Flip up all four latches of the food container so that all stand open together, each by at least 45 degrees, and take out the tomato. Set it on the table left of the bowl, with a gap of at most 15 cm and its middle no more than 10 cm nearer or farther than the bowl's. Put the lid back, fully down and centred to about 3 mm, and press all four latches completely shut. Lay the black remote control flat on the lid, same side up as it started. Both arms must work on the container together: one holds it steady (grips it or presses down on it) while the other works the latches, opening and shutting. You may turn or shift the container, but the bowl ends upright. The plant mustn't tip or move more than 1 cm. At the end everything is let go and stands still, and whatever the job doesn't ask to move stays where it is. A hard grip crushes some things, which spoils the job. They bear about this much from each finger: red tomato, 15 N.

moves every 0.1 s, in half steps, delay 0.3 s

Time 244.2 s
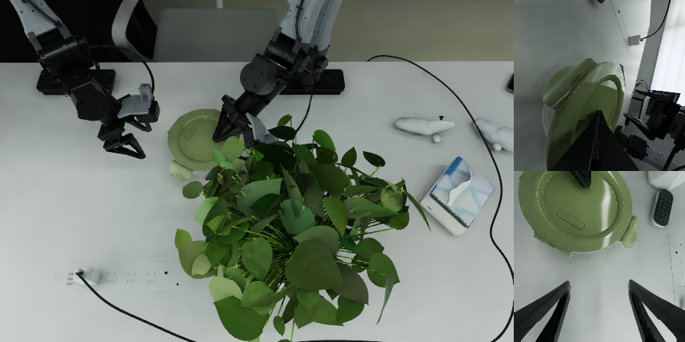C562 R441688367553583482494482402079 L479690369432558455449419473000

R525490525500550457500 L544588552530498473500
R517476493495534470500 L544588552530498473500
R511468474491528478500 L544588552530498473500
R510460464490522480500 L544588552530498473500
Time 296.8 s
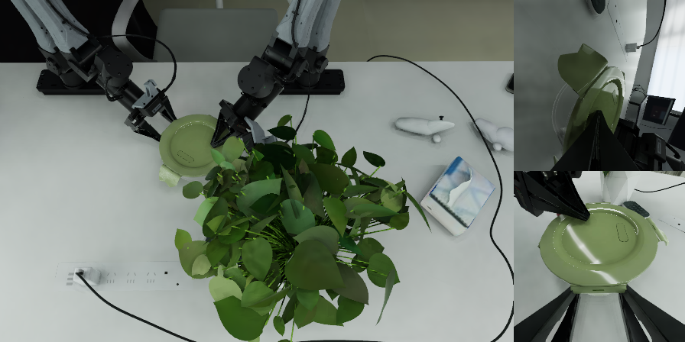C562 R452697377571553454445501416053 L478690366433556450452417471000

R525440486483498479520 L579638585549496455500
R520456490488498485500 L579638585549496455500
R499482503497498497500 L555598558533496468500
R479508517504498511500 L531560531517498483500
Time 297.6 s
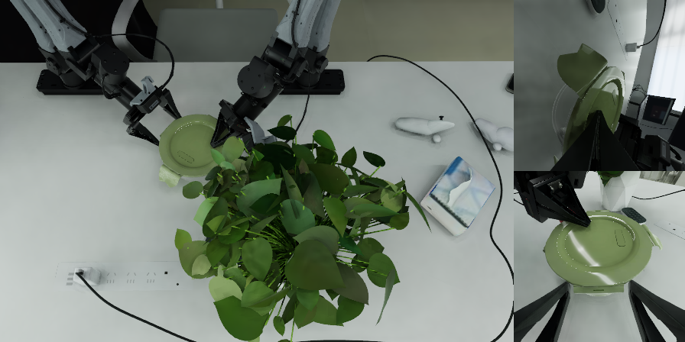C562 R452694377572550452445500416079 L478690366433556450452417472000

R450510487489402577500 L533568534520498479500
R443506475489396586500 L535568534520498479500
R448500471493394586500 L533568534520498479500
R454500475498394587500 L535568534520498479500
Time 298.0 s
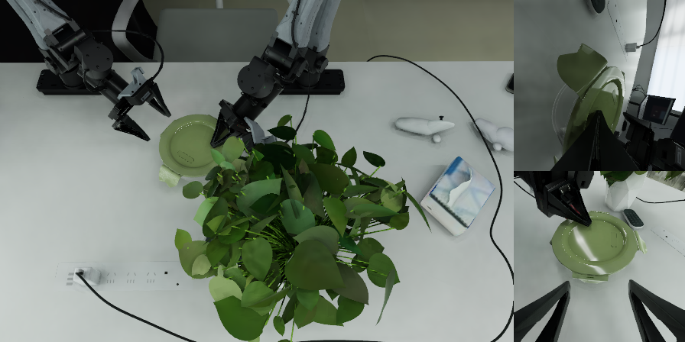C562 R445688375571559460458489410079 L478690366433556450452417472000

R465502477500396588500 L533568534520498479500
R470500473501400590500 L535568534520498479500
R479502469500404594500 L533568534520498479500
R490500469499406597500 L535568534520498479500
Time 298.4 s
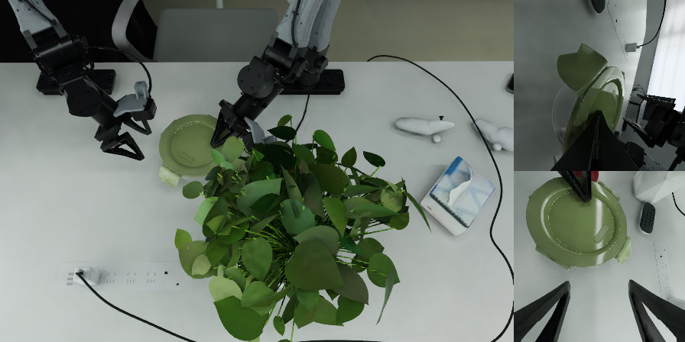C562 R441684361553583481508473404079 L478690366433556450452417472000

R510502470500412592500 L533568534520498479500
R518500469498418589500 L535568534520498479500
R521502477500440565500 L533568534520498479500
R520504486500460543500 L535568534520498479500
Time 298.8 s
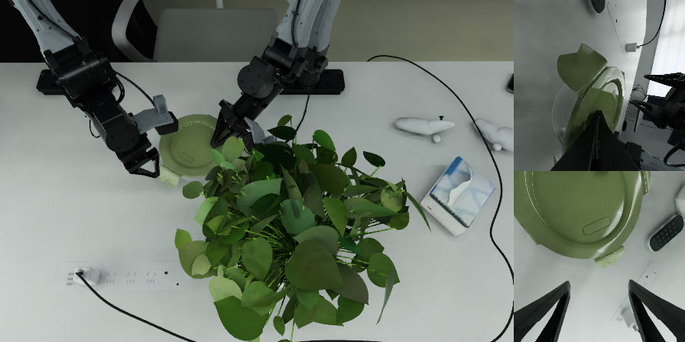C562 R447682348522597491558479422079 L478690366433556450452417472000

R493504505507480529500 L533570534520498479500
R481502512508490520500 L535568534520498479500
R472506517511496517500 L533568534520498479500
R476508520510496513500 L535570534520498479500
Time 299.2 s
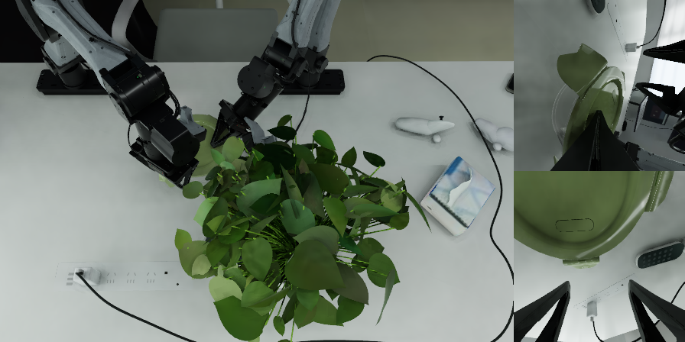C562 R458682341501599487582492444079 L478690366433556450452417472000

R479508519511498511500 L533568534520498479500
R481506518511498511500 L535568534520498479500
R482506515508498510500 L533568534520498479500
R487506511507500508500 L535568534520498479500
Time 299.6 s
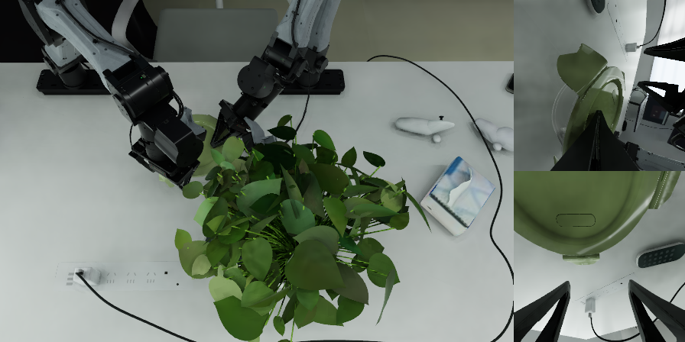C562 R457682340497599486584495445079 L478690366433556450452417472000

R494502507 L533570534520498479500
L535568534520498479500
L533568534520498479500
L535568534520498479500
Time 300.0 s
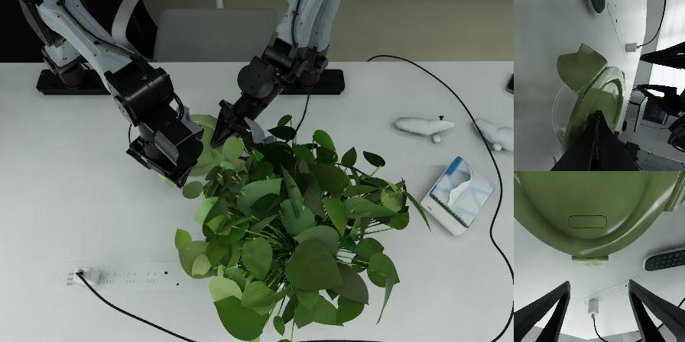C562 R455682342493599490584500446079 L478690366433556450452417472000

L533568534520498479500
L535568534520498479500
R499506498495500498500 L523510521507498491500
R496512500491502499500 L516450507494500500500
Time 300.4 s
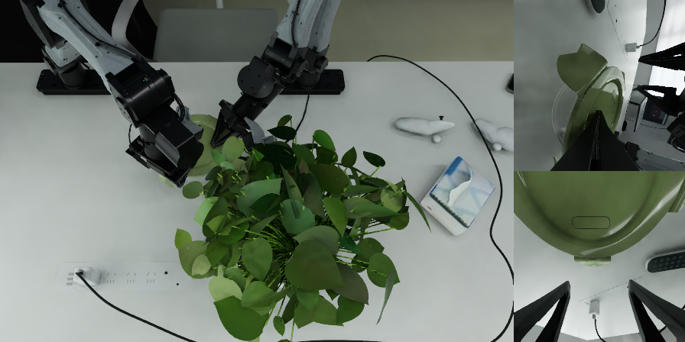C562 R455683343492599491584502446079 L478690365433556450452417472000

R491516504491502499500 L501454519
R491502506490502497500 L481462523492502501500
R500492504489500494500 L461484539494506500500
R504490505491500493500 L451494551496510501500
R504490505491500493500 L459490531494506507500
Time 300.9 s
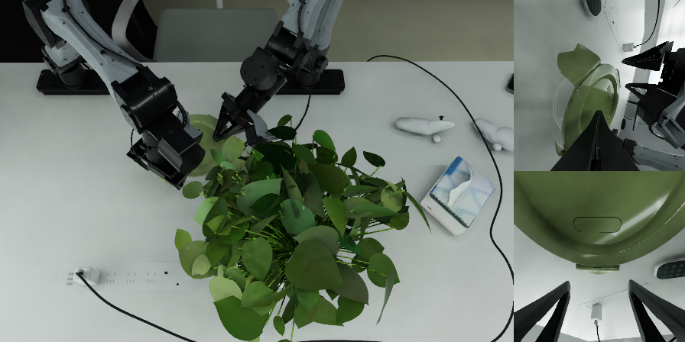C562 R453688344489599493584506446079 L479685368433555451451417473000

R504488500493502494500 L468490512491502510500
R504482499493502494500 L480504493491496510500
R503478497491502493500 L486518486492494507500
R510492498490502491500 L498536494498494501500
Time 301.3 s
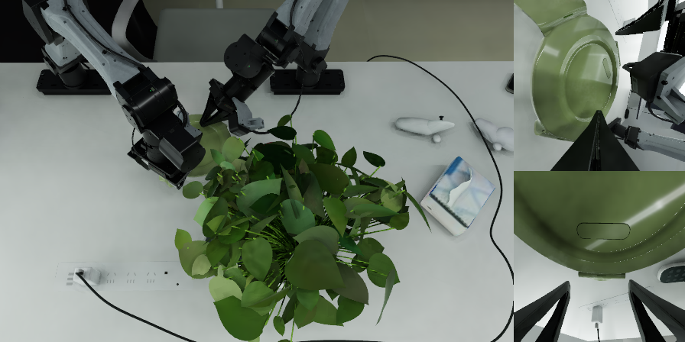C562 R453690345488599492585505447079 L471686377429557458448418477000

R515508500489504489500 L509540501500496496500
R513512506493502492495 L521544509505496491500
R509514507496502495495 L537566522514496482500
R505504502 L537566524514496480500
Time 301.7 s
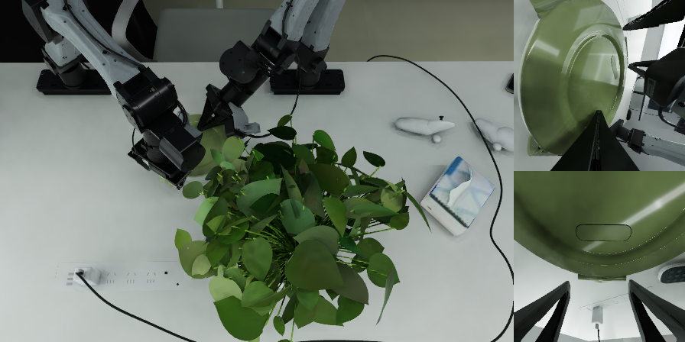C562 R453691345489599490584504446079 L469690377430558458447418476000

L537564524514496480500
R502494499497500497465 L537564524514496480500
R500492500497500497465 L537564522514496480500
R500490500497500499480 L537562522514496480500
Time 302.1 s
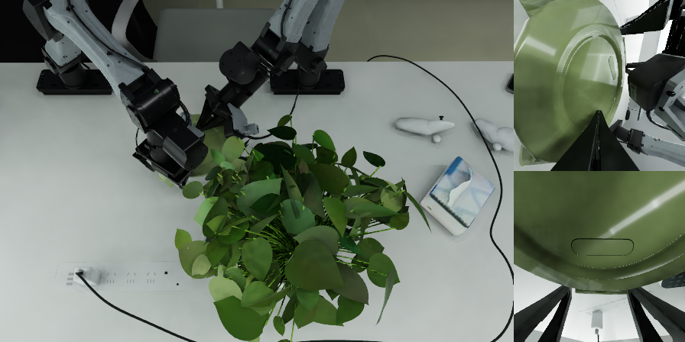C562 R454694346490599489584503446075 L469690376429556457448418477000

R498490501499500498488 L537562524514496480500
R487490510499528498488 L545564521515496479500
R473488519499556496488 L551562521516494481500
R462490534499582496490 L556562517516496481500
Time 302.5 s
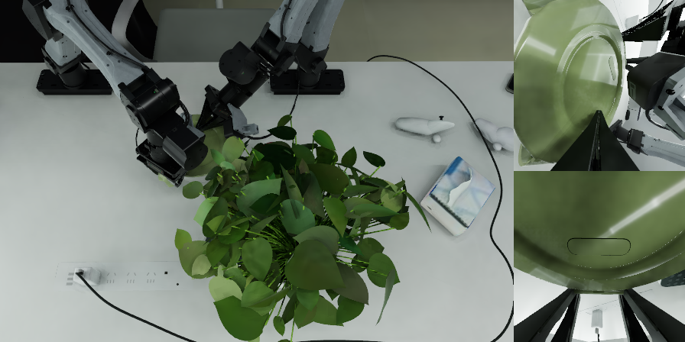C562 R454694346490599489584502446053 L469690376429556457448417477000

R459488544499598496490 L560562517516496481500
R462488556499610496490 L561560513516498481500
R467488564499616496490 L560560511516500481500
R476488576499622496490 L557560508518500480500
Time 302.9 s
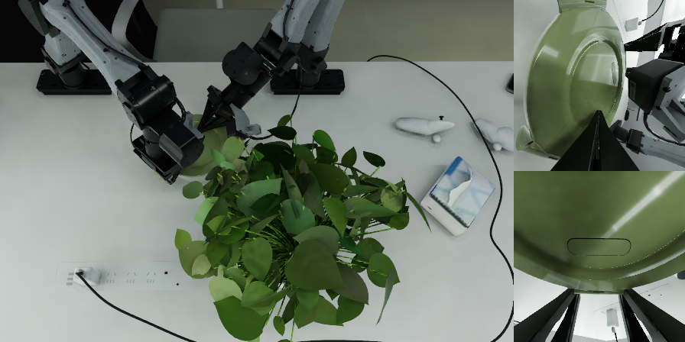C562 R450694349487599490571502429053 L471690375429555456449417477000

R487488582498624494490 L552558507516502481500
R505488584498622494490 L548560507518502480500
R518488583497618493490 L545560506519502482500
R550492558491610465490 L552580518528500474500
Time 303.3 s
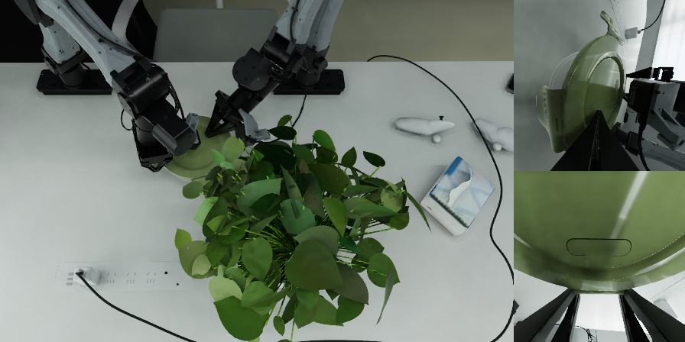C562 R444693359482598497527502404053 L475690372429555455450417476000

R580492535480602437490 L558598533535498469500
R593486513465580415490 L563612546542498464500
R604480496453560402490 L571624556547496460500
R611458465439538389490 L571624560544494459500
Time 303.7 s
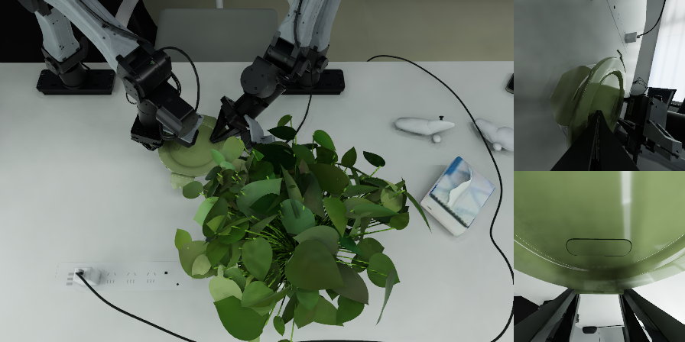C562 R443693373485599505476501403053 L478690368429555456450417476000

R617438441429522380490 L572624564544492459500
R610416431423512375490 L573624566542492458500
R607394428417508371490 L571622567544490459500
R595382435418506373490 L570624569544492459500
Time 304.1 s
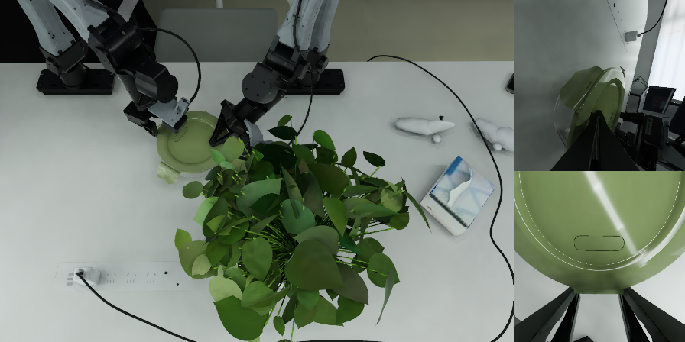C562 R447695381520597489450500414053 L477690366428555458450417476000

R582370442417504369490 L568622570544492459500
R559406458429502390490 L567622573545494461500
R537442473441500409490 L565624578547496460500
R531442479449500425490 L562624581547496462500
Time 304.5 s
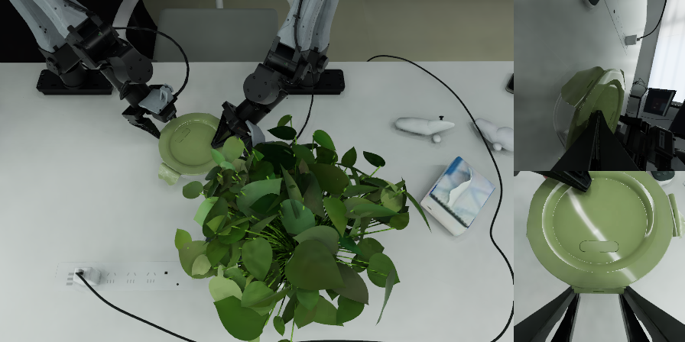C562 R450696379551580468447500415053 L479690365429555456450417476000

R529440482459498439490 L560624582547498462500
R528438483469498454490 L560624582547498462500
R526438483477498468490 L560624582547498462500
R526440483482498475528 L560624582547496462500
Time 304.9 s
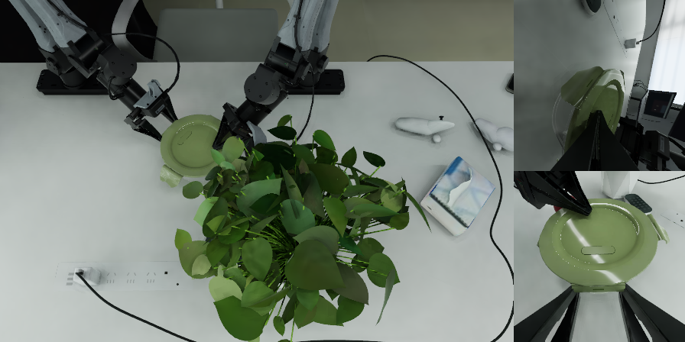C562 R452696377569557455445500416053 L479690364430555455450417476000

R526440483482498477528 L562622581547496462500
R524448484486498480520 L562624581547496462500
R517462489490500485500 L562624581547496462500
R498488501497500499500 L541586555531498475500
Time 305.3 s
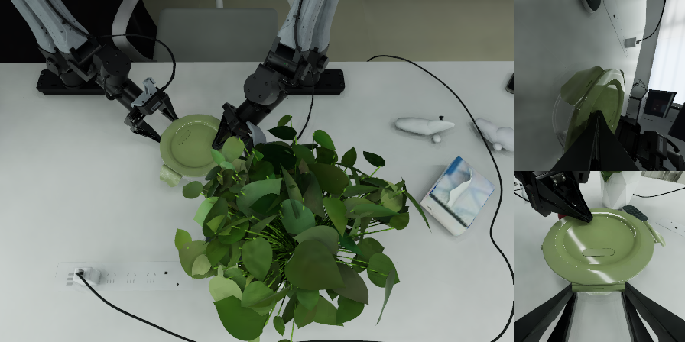C562 R452695377572550453445500416069 L479690364430555455450417476000

R477512513504500511500 L521550531516500485500
R469498531504490516500 L521550531516500485500
R463490549504480520500 L521556531518500485500
R456494536499450537500 L523558532519500484500
R452508521496426555500 L523558532519500484500
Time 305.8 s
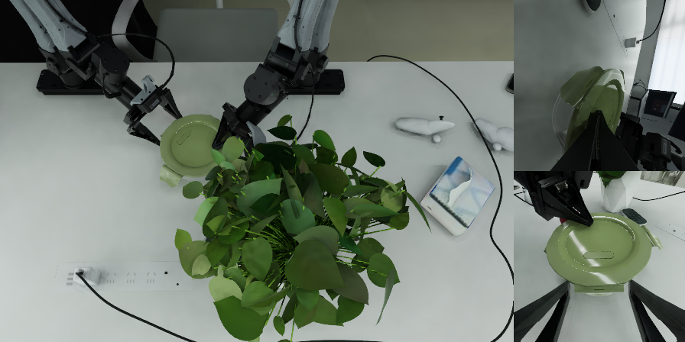C562 R452693377573550453445500416079 L479690364430555455450417476000

R440516478493414576500 L523558532519500484500
R437508467490404585500 L523558532519500484500
R445504464494400588500 L523558532519500484500
R453504473498396587500 L523558532519500484500
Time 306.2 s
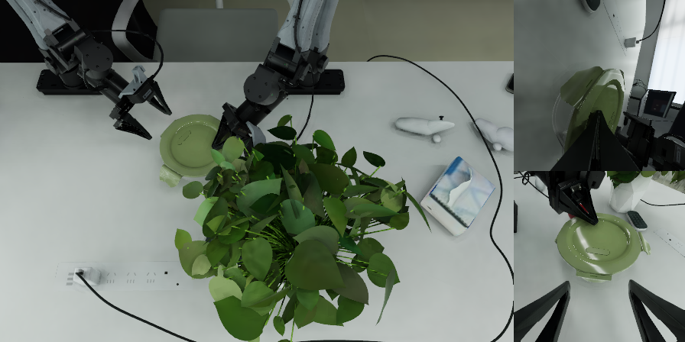C562 R446688376572558462461488409079 L479690364430555455450417476000

R465506477501398590500 L523558532519500484500
R468506474500402592500 L523558532519500484500
R479510469499406597500 L523558532519500484500
R489508468500406599500 L523558532519500484500
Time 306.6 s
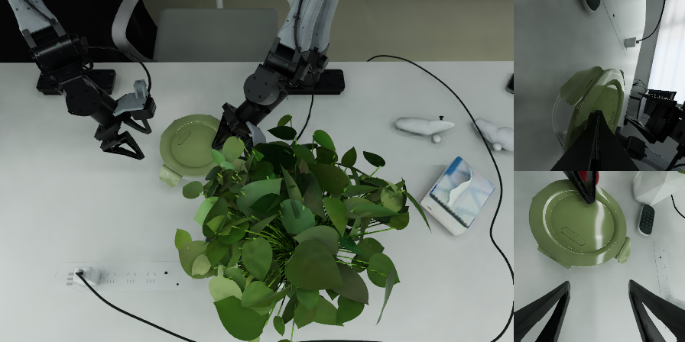C562 R442683361554582481508473404079 L479690364430555455450417476000

R509510468499412595500 L523556532519500484500
R517508466498418589500 L523558532519500484500
R520510475498440567500 L523558532519500484500
R521512483500460545500 L523558532519500484500
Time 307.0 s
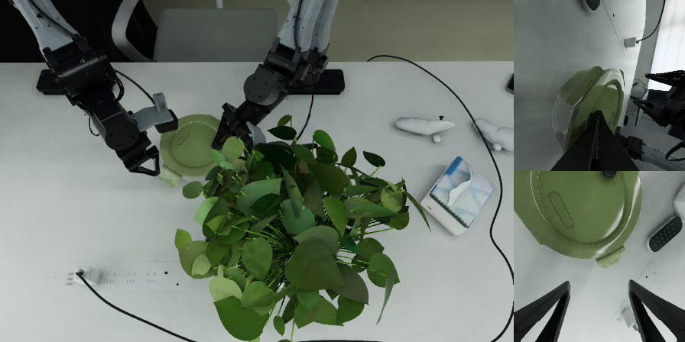C562 R447681349523597491558479421079 L479690364429555455450417476000

R493512503505480530500 L523558532519500484500
R478510511509490522500 L524558534519500484500
R472512515509494518500 L523558532519500484500
R476512516508496516500 L523558532519500484500
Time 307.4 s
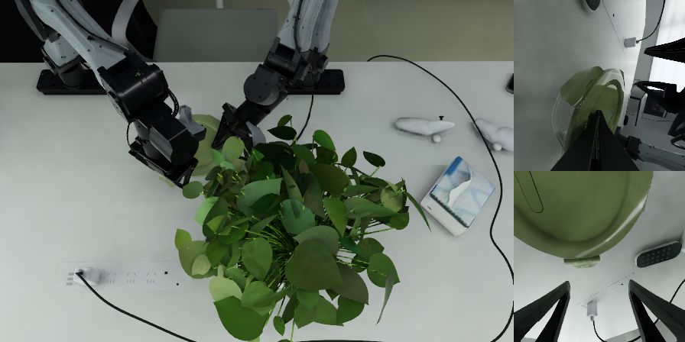C562 R458681341502599487582491443079 L479690364429555455450417476000

R480514514510498513500 L523558532519500484500
R482514514510498513500 L524558534519500484500
R485512512508498510500 L523558532519500484500
R490508508505498507500 L523558532519500484500
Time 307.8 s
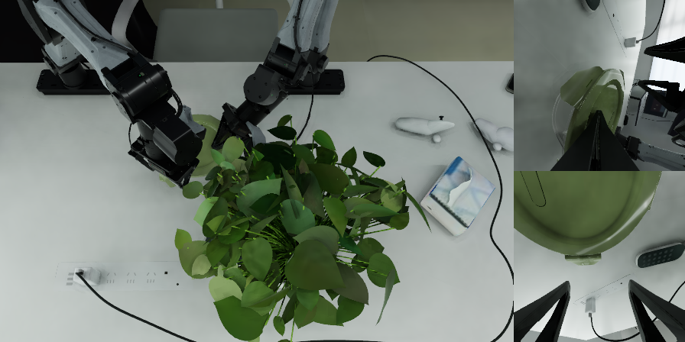C562 R457681341498599487584494445079 L479690364429555455450417476000

R494504507 L524558534519498484500
R497502503 L523556532519500484500
L524558534519500484500
L524558534519498484500
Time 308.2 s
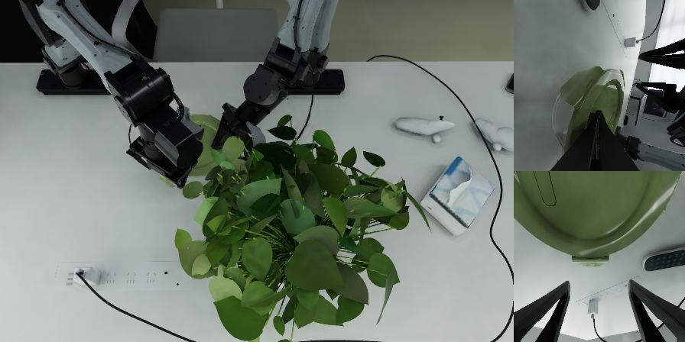C562 R455682342494599490584500446079 L479690364429555455450417476000

L523556532519500484500
R497506499494502502500 L519504521507500491500
R493512498489504504500 L513450510496502500500
R492514501488506503500 L503454518496494500500
R496504501487506499500 L486458518494486502500
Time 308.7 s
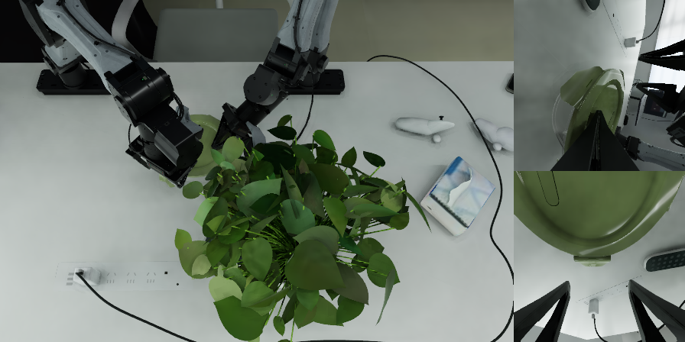C562 R455683342493599490584501446079 L479690364429555455450417476000

R502494499487504494500 L460466529491488506500
R506490500489504494500 L448470538490490508500
R508484499490504491500 L454472525487492511500
R509480494490504491500 L464476508486494514500
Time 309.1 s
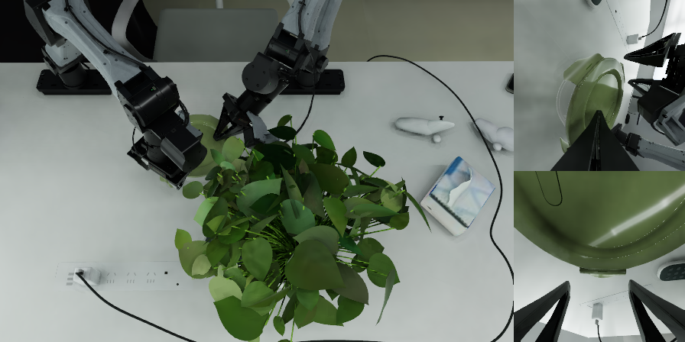C562 R452689345486599490584506446079 L479688370432559457447419474000

R506476493492504490500 L475486486486494514500
R506472493492504490500 L479498478488494513500
R511488496489504489500 L485510484493496509500
R518504497489504489500 L495518493497496503500
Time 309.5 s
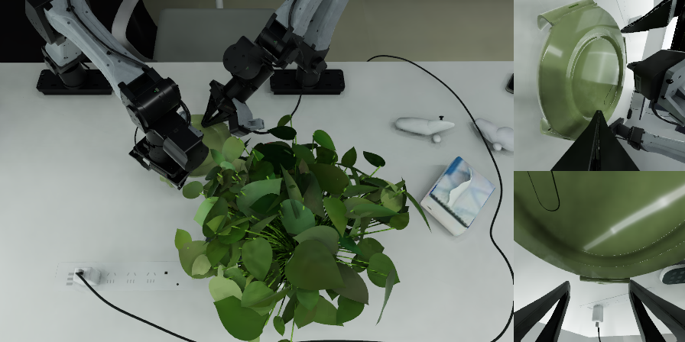C562 R453691345486598490584506446079 L472689378431560458446420475000

R516508502492504490494 L514536508504496494500
R512510504495502493494 L527554519511496485500
R507502502496502495500 L529554519511496485500
R506494498496502495500 L529552519513496484500
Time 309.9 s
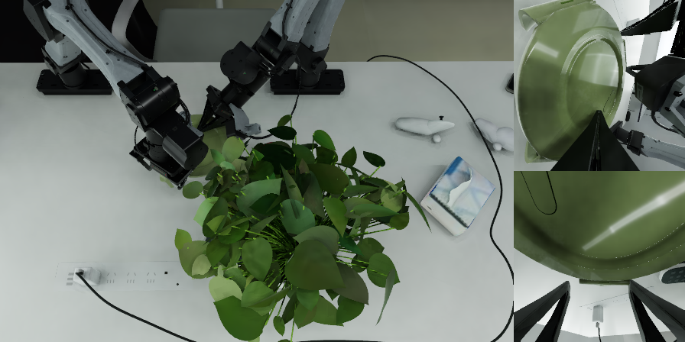C562 R453692346488598488584504446078 L470690376430556456448418477000

R507488495496502495466 L529552519513496484500
R505488496496502495466 L529552519513498484500
R504486499497502497481 L529552519512498482500
R502484499499502496488 L530552521512498482500
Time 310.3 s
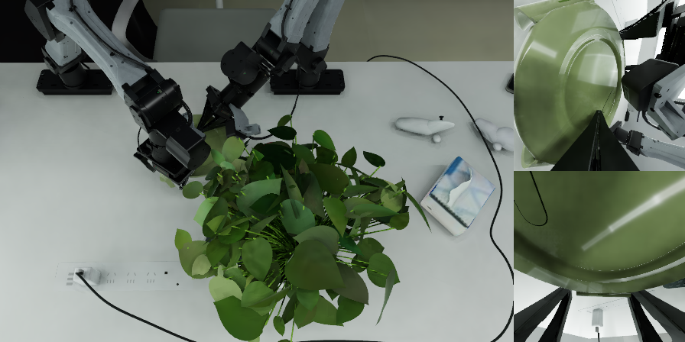C562 R454694346488598487584503446067 L470690375430555456449417477000

R489484511499530496488 L535552518513498484500
R474484521499556496488 L541550516513498484500
R463484536498584494490 L547552516513498484500
R458484547496598495490 L551552514513498484500
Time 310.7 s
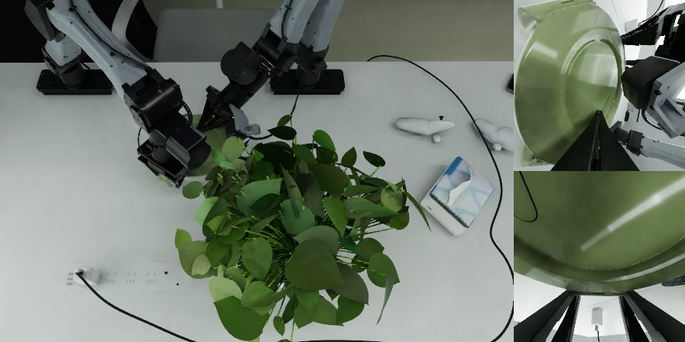C562 R454694346488598486584503445052 L469690375430555456449417477000

R461484558496610495490 L552550512513500484500
R466484567496616495490 L553550509515500483500
R478484575496620495490 L552550506515502483500
R488484580496622495490 L547550505513502484500
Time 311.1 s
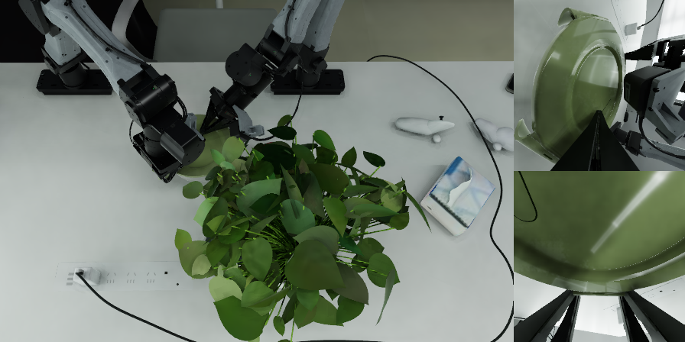C562 R448694351483598491561503421052 L472690374430555455450417476000

R504484580495620493490 L542550503513502484500
R516484580494618491490 L539550502515502483500
R550488556488612464490 L544572515525500477500
R579490531477604436490 L554594528533500470500
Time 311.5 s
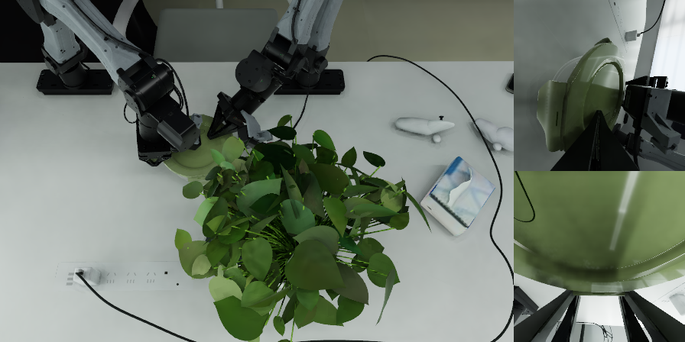C562 R443694363478598500514503401052 L476690371430555454451416476000

R592486509462586414490 L559608541538498466500
R605476489450572399490 L567618551543496462500
R607454460438544387490 L566616554541494462500
R613432437427522378490 L566616558541494462500
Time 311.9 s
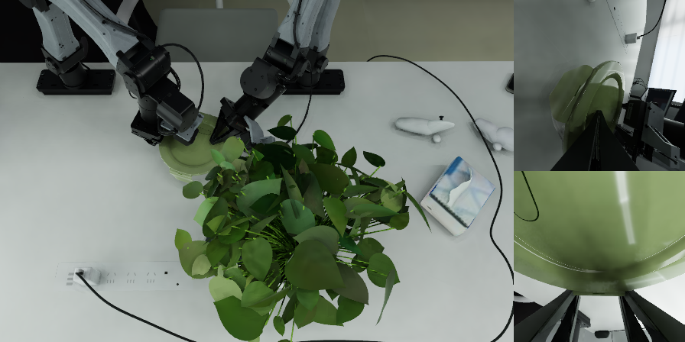C562 R445694377490599506466502406052 L478690367429555456450417476000

R606410426420510372490 L566616560541492462500
R601388424415508370490 L567614562541492462500
R591376430417508371490 L567614562540492461500
R580362436415506370490 L567614562541492462500
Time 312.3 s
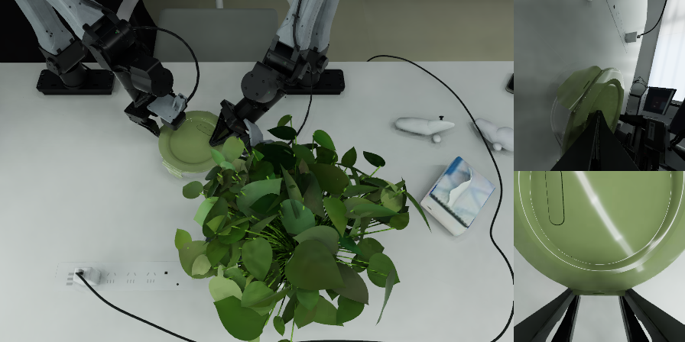C562 R449696381529594484449501414052 L477690366428555458450417476000

R558398451428506388490 L564614565541492462500
R536434466438504406490 L563616568541494462500
R530434473446502422490 L561614568541494462500
R527434476454500437490 L559614569542496464500
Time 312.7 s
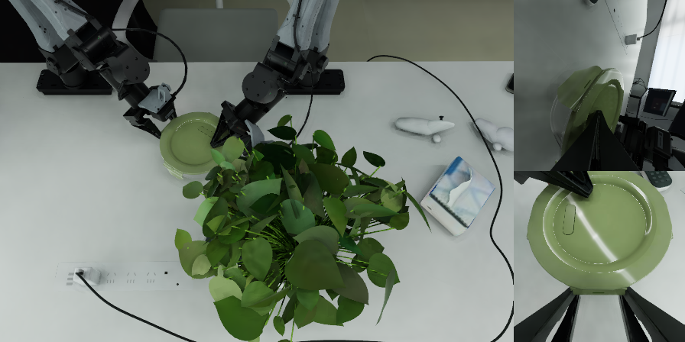C562 R451697379556576466447501415052 L478690365429555456450417476000

R525432477464500452490 L559616569542496464500
R525434477473500465490 L561614568541494462500
R525434477478502472528 L561614568541494462500
R525434477479500474528 L563614568541494462500
